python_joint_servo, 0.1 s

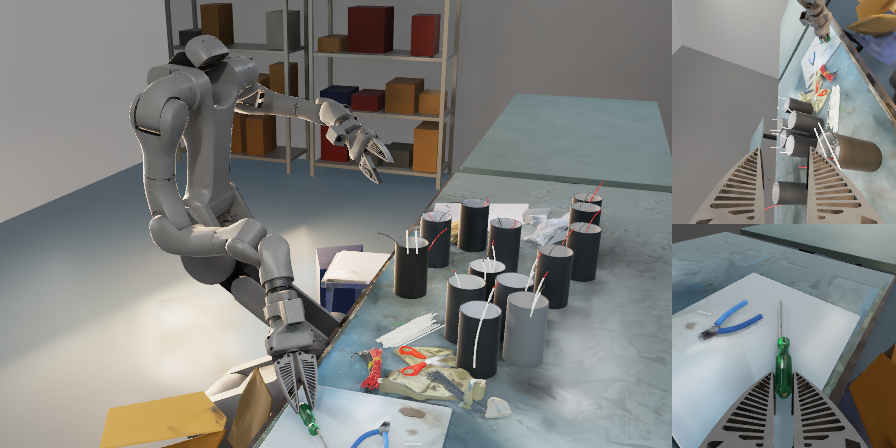R joints -93 7 21 -118 31 -53 -50, 461 -499 30, 44 -55 -71, -79 -62 0, 22. L joints 146 51 -49 -125 8 -36 -25, 409 229 323, 68 -67 -30, -41 0 -91, 59. Camera 952 -1670 884, -32 88 -34, 94 34 0
right.servo_j([-1.627, 0.126, 0.371, -2.055, 0.549, -0.924, -0.872])
right.gripper.move(0.022)
left.servo_j([2.543, 0.894, -0.849, -2.177, 0.145, -0.628, -0.430])
left.gripper.move(0.059)

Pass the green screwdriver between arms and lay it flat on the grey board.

right.servo_j([-1.625, 0.125, 0.374, -2.056, 0.544, -0.924, -0.871])
right.gripper.move(0.016)
left.gripper.move(0.060)
